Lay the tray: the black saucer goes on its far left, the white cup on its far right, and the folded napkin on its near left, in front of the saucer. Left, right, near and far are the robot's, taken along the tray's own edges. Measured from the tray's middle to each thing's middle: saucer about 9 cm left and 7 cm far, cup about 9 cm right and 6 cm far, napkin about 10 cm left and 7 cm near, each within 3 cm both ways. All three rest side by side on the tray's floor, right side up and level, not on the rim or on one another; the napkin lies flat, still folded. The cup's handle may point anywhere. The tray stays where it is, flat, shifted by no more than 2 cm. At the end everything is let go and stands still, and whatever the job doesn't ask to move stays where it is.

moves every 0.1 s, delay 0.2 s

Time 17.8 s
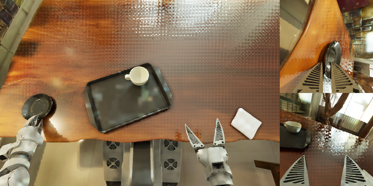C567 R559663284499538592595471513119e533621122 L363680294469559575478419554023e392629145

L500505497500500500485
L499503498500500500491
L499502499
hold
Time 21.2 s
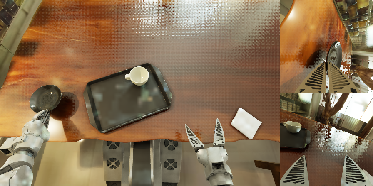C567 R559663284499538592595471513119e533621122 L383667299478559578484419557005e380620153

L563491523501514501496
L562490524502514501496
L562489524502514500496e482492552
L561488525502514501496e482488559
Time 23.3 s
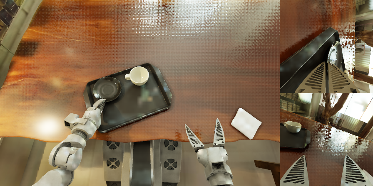C567 R559663284499538592595471513119e533621122 L443680317515559580511419558006e371623194

hold
hold
hold
hold
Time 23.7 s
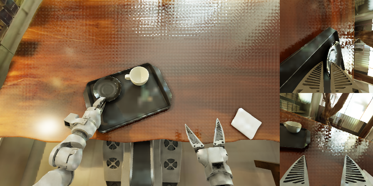C567 R559663284499538592595471513119e533621122 L443680317515558580511419557019e371623194

R508501499499496496500 L499496494
R516502499499493491500 L498491487
R525503499499488486486 L497488481
R532504498498484482486 L497489478
R536505498497481479483 L489489478499499499510
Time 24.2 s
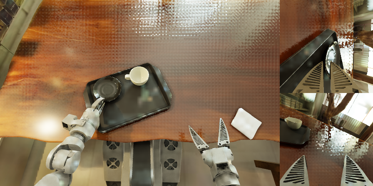C567 R565664284497540592590462520115e539624123 L442677315514558580511418557019e370620191

R538505498497480477490 L480487481499498499510
R540505498498480477485 L465488488499496499526
R540506498498479477490 L452487496500494499522
R541507498497479477484 L443487502501492499534e510500455
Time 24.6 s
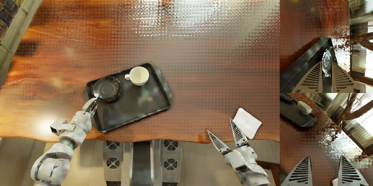C567 R582666282488547587567439543090e559628126 L434667311512556582509417555033e368613181

R541507498497480477489 L440486505501492499525e512504462
R542507498497480476485 L438482508502492498535
R542507497497480476490 L439481508503492498525
R543506497496480476484 L444483508502492499530
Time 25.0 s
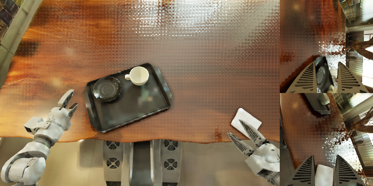C567 R601668280481556580528425559067e581626132 L410658314503552585504415552077e370611166

R544507497496480476489 L450484508502493499519
R543507498497479476485 L464487507502495499517
R543505498497479477490 L475491505502496499510
R540503499497481478486 L488495503501498499505
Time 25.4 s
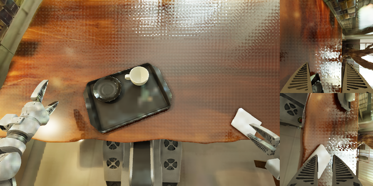C567 R619671278481568571484426566045e598621143 L388651317495549587498413549113e372611161

R537502500498483480492 L497498501
R527501501499487486492
R519499501499491490500
R509498502500495495500e506493507
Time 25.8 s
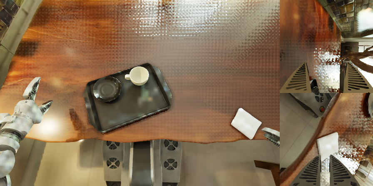C567 R635673276486575564450439561028e608617155 L383649318493548587497412548119e372612160

R501497502e503493501
R501501499
R502501500
R502500500
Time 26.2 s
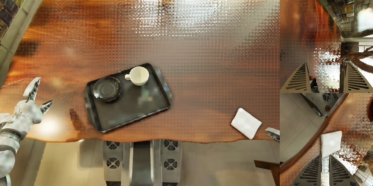C567 R639673277487577562440443557024e610616159 L384649318493548587496412548119e372612160

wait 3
R497509503
R493519506
R490520509500501500500
R490517510e497501494
R492511508e499497495
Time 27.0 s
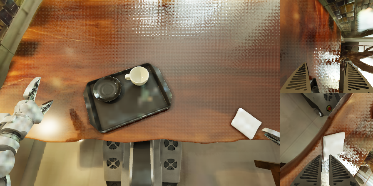C567 R638678278487577562440444558024e610617159 L384649318493548587496412548119e372612160

R491508505
R493504503500500500495
R496503501500500500495
R498503500500500500492
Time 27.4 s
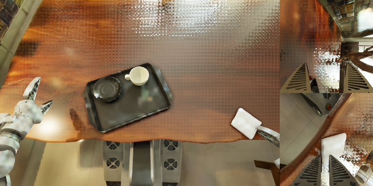C567 R635682281488577562441444558022e609618158 L384649318493548587496412548119e372612160

R498503500500500500494
R497502501500499500494
R497502502
R498501501500500500489
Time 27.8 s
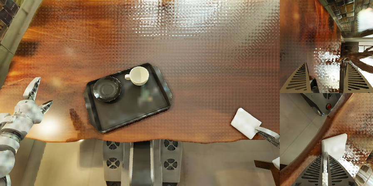C567 R635683281488577562441444558012e609618158 L384649318493548587496412548119e372612160

R498501500500500500490
R498501500500500500492
R498501500500500500493
R499500500500500500492
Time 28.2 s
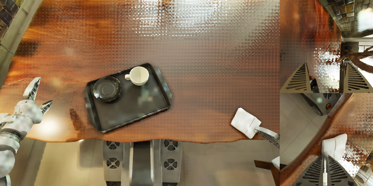C567 R634683281488577563440444558008e609618158 L384649318493548587496412548119e372612160

R497487503502500502493
R493474506503500504493
R492469506504500505493
R492470505504500505493
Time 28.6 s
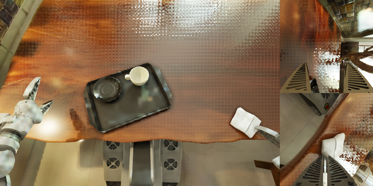C567 R634681282488576563441443557008e609618158 L384649318493548587496412548119e372612160

R495483502502500503493e504490497
R499497499e503492498
hold
hold
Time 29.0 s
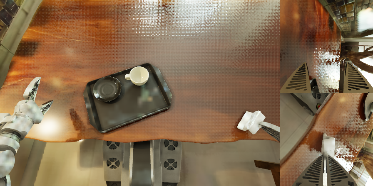C567 R631670285483572567445437554008e610615157 L384649318493548587496412548119e372612160

hold
hold
R496490501502500502493
R491481502504500505493
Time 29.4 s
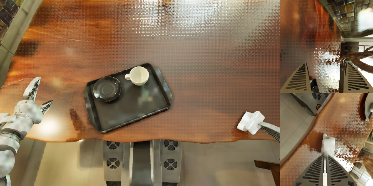C567 R630671284483572567445437554008e610615157 L384649318493548587496412548119e372612160

R479472504507499509493
R471467506509499511493
R456476510509500509493
R444487514507500507493
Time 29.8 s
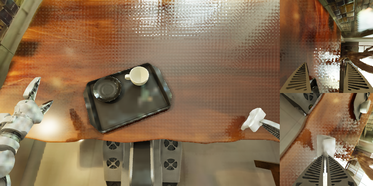C567 R627663286479567571449430550008e610614156 L384649318493548587496412548119e372612160

R436493516506500507493
R435494517506500507493
R435494518506500507493
R436494518506500506493
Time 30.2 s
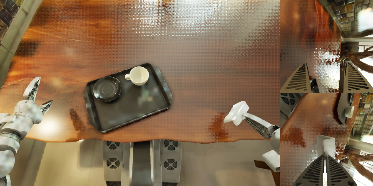C567 R606657292471556578457420542008e604619150 L384649318493548587496412548119e372612160

R436494517506499505493e485514495
R435493516506498505493e488513498
R434492515506496504493
R434491514505495503493
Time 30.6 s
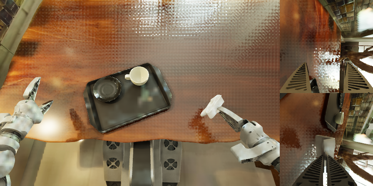C567 R576657300465547582465413535008e597627147 L384649318493548587496412548119e372612160

R434491512504492502493
R434492510504490501493
R433494507503488499493
R432493506502486498493
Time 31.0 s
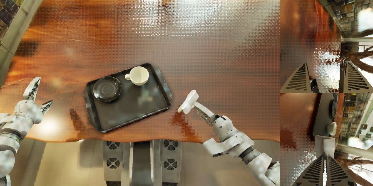C567 R549656305456541580467410527008e596632152 L384649318493548587496412548119e372612160

R433494504502484496493
R434493503502482495493
R438493501501481495493
R444493502501482493493
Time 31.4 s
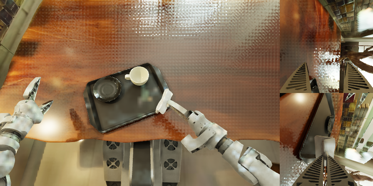C567 R521655306442541570460410519008e602633167 L384649318493548587496412548119e372612160

R452493502502483493493
R459490504503484493493
R464489505503486494493
R467486507503487495493e485512553
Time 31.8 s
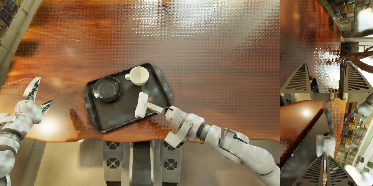C567 R497657304429547552450414509008e609630191 L384649318493548587496412548119e372612160

R462485505503485495493e474520556
R454486502502483495493
R448483502502482496493
R445484501502482496493
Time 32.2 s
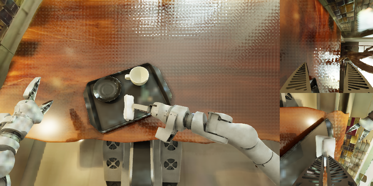C567 R484658303424553538443418501008e605633209 L384649318493548587496412548119e372612160

R442485497502483496493
R441487494502485496493
R443489490502489498493
R446490487501492499493
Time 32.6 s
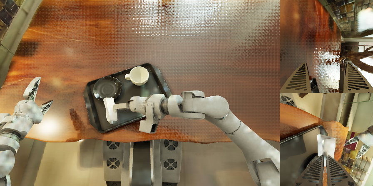C567 R460657301422560517438423485008e586637235 L384649318493548587496412548119e372612160

R450495484501496499493
R452496484
R454498481
R455498481
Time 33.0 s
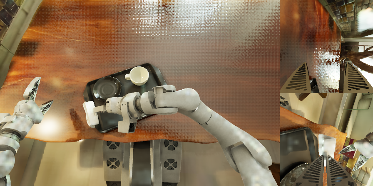C567 R441656297422562511438425479008e572637245 L384649318493548587496412548119e372612160

R463503484
R470508488
R486516494
R499519498
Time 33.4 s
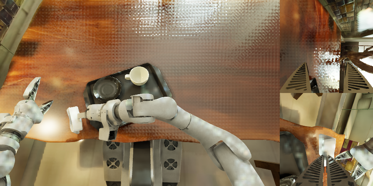C567 R423658290422561511438425478008e560641246 L384649318493548587496412548119e372612160

R513520503500499499493
R521518506500499497493
R528514510501500497493
R530510510501500497493
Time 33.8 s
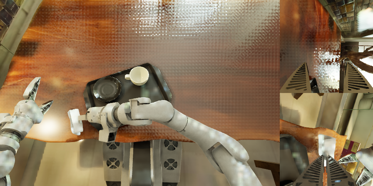C567 R424664290422562511437425478008e560642244 L384649318493548587496412548119e372612160

R530509509501499497493
R530509510501499497493
R530509511502500496493
R530509511502500495493
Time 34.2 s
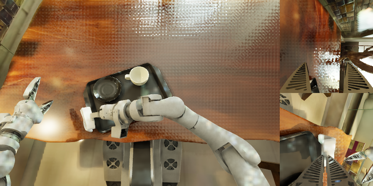C567 R436669295425565512434428477008e568641243 L384649318493548587496412548119e372612160

R529508510502499494493
R530509511503499493493
R529509512503500493493
R529509511503500493493
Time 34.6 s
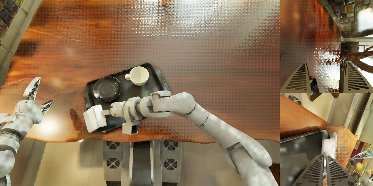C567 R447673299430570513429433476008e574638244 L384649318493548587496412548119e372612160

R527508510503500494493
R525508510503499495493
R519507507502499496493
R515505507
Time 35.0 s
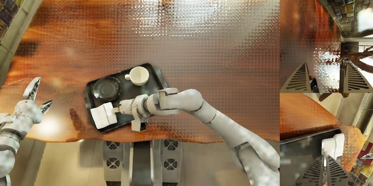C567 R458677303436575516424441474008e578635244 L384649318493548587496412548119e372612160

R512504506
R512505505
R507503502
R503502500
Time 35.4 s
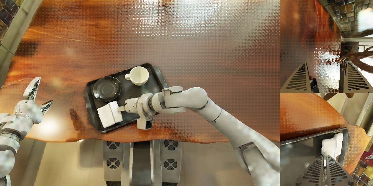C567 R464679305438576517423443473008e580634244 L384649318493548587496412548119e372612160

hold
hold
R504503501
R508505503
R511506504
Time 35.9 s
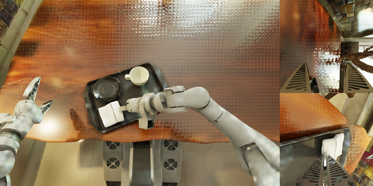C567 R465680306438577517422443473008e581634243 L384649318493548587496412548119e372612160

R510505503
R506504502
R503502500
hold
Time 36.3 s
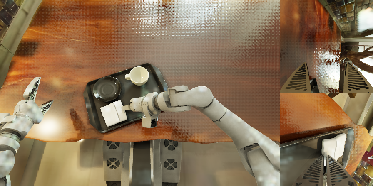C567 R469681307438576517423443473008e583634242 L384649318493548587496412548119e372612160

hold
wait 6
R500498501500500500514
R501497501500500500512
R508491504500500500510
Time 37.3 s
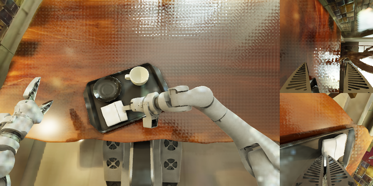C567 R470682307438577517422443472008e583634242 L384649318493548587496412548119e372612160

R515486507
R527482512501502501509
R536479516501503503509
R547477517502505506528
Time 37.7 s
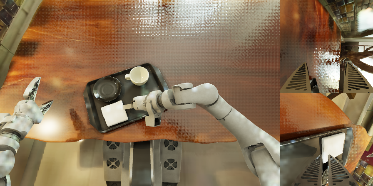C567 R473677309437576517423442472020e586631242 L384649318493548587496412548119e372612160

R556478520503508509524
R562482520503509509535
R563484518502508508525
R563483519502508509535
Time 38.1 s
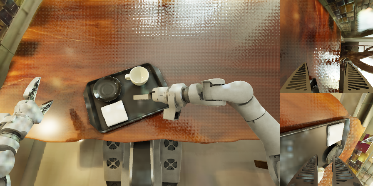C567 R492665317430567526428435475054e598626234 L384649318493548587496412548119e372612160

R562483520502509509525e520491471
R556487518501508508530e514494476
R548492513501507507519
R536493511501506505517
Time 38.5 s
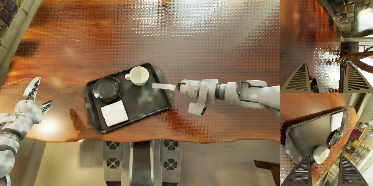C567 R513654325426556537435428478093e608621223 L384649318493548587496412548119e372612160

R527497508500504504509
R515498506500502502505e499504498
R506501502e497505500
R500504500
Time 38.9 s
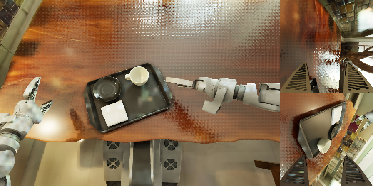C567 R529650330424548543440422481119e611619218 L384649318493548587496412548119e372612160

R501503501
R502502501
R502502501
hold
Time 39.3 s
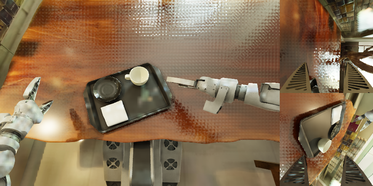C567 R529650330424548543440422481119e611620218 L384649318493548587496412548119e372612160

hold
hold
hold
hold
